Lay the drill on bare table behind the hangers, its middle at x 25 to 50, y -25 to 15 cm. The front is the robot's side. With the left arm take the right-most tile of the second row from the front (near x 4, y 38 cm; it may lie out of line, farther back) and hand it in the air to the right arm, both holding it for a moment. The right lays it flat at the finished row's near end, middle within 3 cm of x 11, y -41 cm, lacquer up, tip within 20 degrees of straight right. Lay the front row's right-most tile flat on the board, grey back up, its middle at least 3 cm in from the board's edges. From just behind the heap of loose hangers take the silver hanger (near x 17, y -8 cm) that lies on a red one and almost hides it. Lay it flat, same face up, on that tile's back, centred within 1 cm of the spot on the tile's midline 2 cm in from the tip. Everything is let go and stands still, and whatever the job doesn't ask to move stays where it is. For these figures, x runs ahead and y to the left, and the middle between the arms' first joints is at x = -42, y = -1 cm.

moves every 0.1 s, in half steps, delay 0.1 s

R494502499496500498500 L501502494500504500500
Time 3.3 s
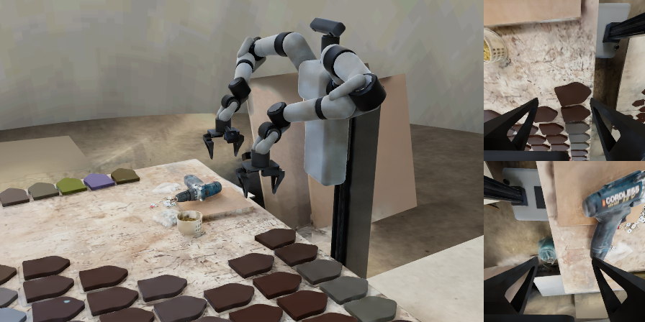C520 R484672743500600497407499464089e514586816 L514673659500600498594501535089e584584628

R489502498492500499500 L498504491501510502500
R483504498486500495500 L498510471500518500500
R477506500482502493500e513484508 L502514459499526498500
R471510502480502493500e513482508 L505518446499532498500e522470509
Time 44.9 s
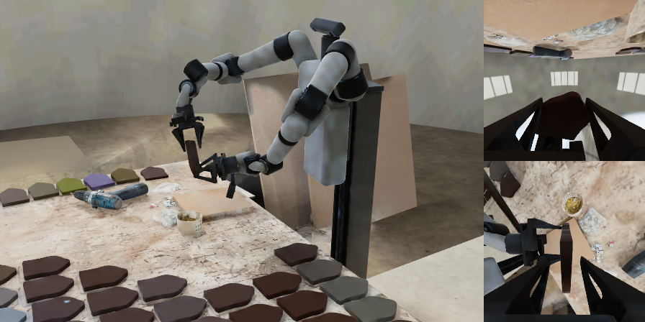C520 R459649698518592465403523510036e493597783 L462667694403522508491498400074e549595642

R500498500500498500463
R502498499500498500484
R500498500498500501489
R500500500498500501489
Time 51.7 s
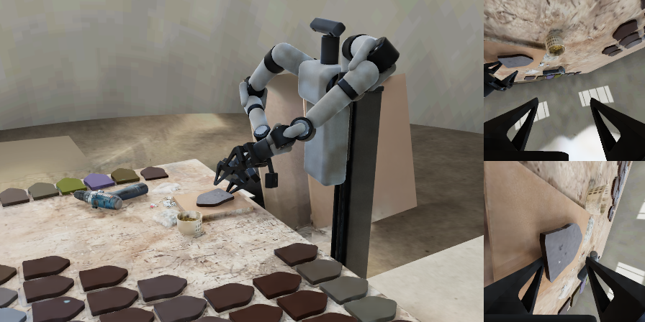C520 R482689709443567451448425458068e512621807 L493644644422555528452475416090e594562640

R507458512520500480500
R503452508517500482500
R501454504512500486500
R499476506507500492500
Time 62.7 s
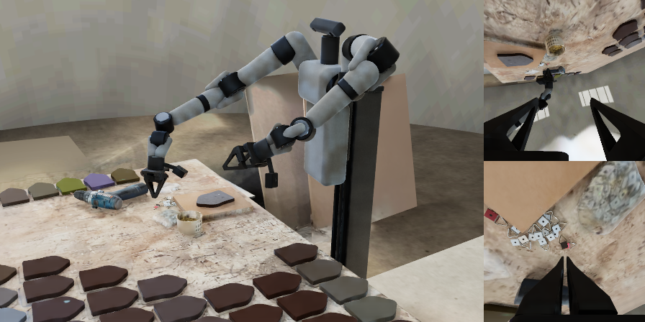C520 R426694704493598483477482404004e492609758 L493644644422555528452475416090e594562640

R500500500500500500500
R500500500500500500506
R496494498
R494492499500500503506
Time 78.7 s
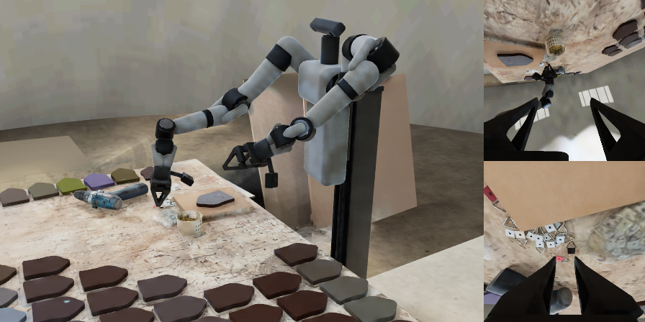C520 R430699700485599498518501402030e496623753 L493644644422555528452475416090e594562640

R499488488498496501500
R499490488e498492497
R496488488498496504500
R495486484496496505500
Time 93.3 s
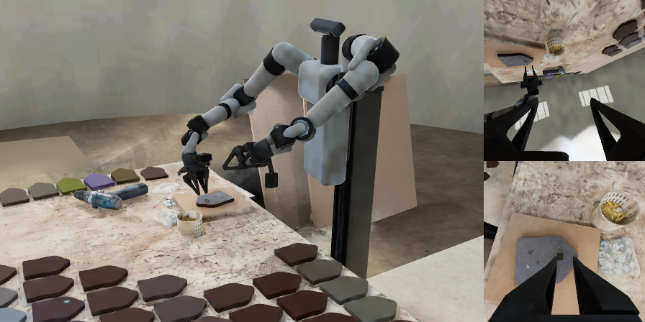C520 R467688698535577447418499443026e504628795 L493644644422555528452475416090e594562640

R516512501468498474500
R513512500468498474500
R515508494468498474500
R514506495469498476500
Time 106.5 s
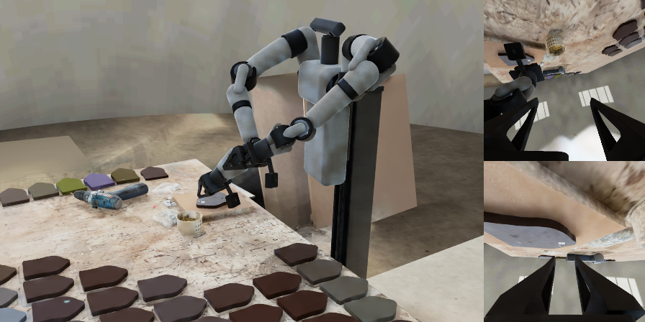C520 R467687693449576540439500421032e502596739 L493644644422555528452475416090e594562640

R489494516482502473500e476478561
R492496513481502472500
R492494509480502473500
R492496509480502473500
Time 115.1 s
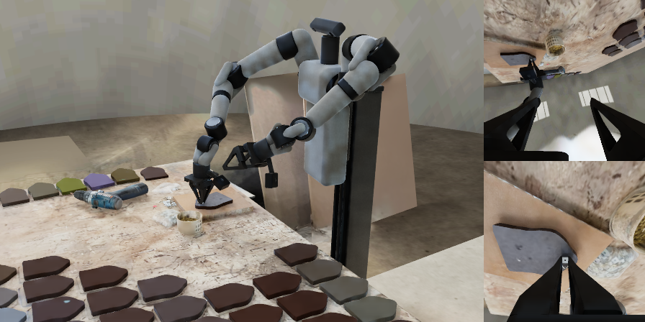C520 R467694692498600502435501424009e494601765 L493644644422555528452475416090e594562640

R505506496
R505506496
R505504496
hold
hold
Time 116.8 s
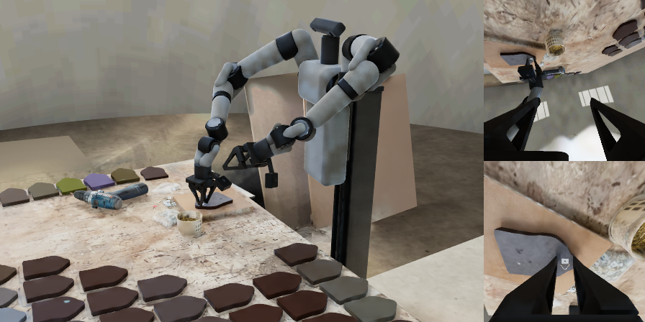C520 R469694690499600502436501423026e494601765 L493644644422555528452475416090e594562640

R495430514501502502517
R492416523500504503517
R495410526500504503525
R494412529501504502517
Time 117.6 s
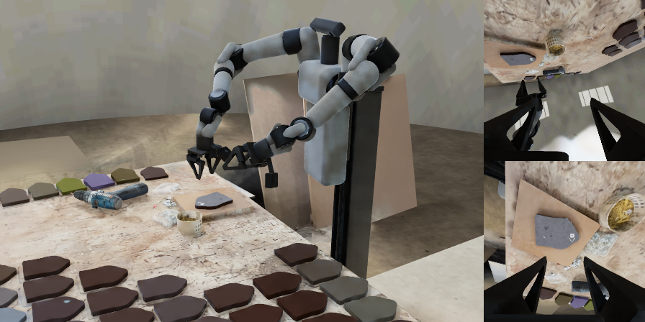C520 R470671696499600502437501423061e495586774 L493644644422555528452475416090e594562640

R497494502
R497494502
R497494502
R498494501
R498496501
hold
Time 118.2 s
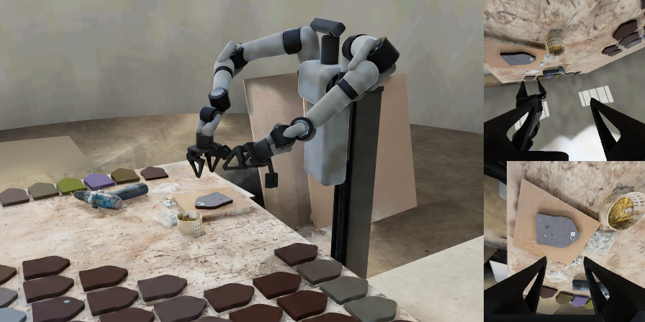C520 R470670696498600502436501423061e495585775 L493644644422555528452475416090e594562640

hold
hold
hold
hold
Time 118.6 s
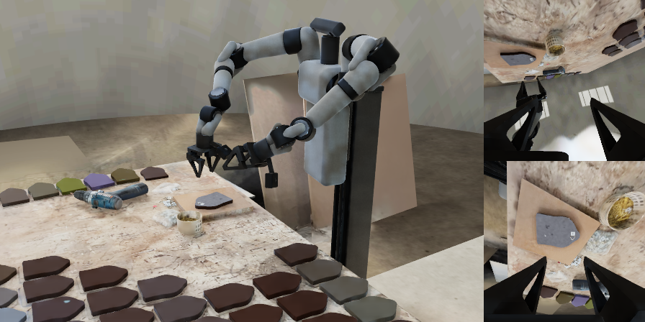C520 R470670696498600502436501423061e495585775 L493644644422555528452475416090e594562640

hold
hold
hold
hold
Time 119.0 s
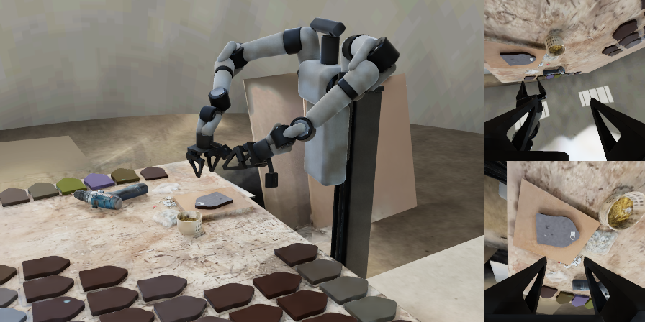C520 R470670696498600502436501423061e495585775 L493644644422555528452475416090e594562640

hold
hold
hold
hold
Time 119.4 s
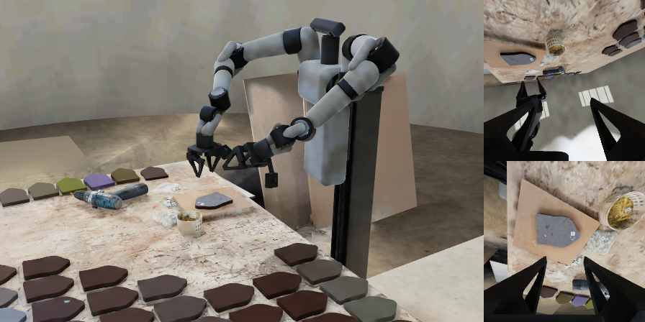C520 R470670696498600502436501423061e495585775 L493644644422555528452475416090e594562640

done
